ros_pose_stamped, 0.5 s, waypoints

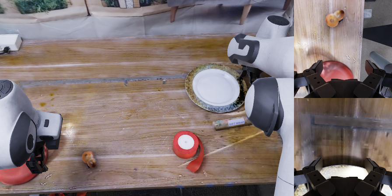R 697 -461 18, -1 1 -100, -100 -5 1, 85. L 371 283 144, 0 -1 -100, -100 1 0, 85. Camera 33 0 899, 57 -4 -82, -6 -100 0
right_pose: {position: {x: 0.6974, y: -0.4605, z: 0.0178}, orientation: {x: -0.726, y: 0.688, z: 0.005, w: 0.001}}
right_gripper: {position: 0.0850}
left_pose: {position: {x: 0.3715, y: 0.2833, z: 0.1436}, orientation: {x: 0.702, y: -0.712, z: 0.002, w: 0.002}}
left_gripper: {position: 0.0849}

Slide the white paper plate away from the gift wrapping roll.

right_pose: {position: {x: 0.6917, y: -0.3803, z: 0.0169}, orientation: {x: -0.723, y: 0.691, z: 0.004, w: 0.001}}
left_pose: {position: {x: 0.3716, y: 0.2825, z: 0.1433}, orientation: {x: 0.702, y: -0.712, z: 0.003, w: 0.001}}
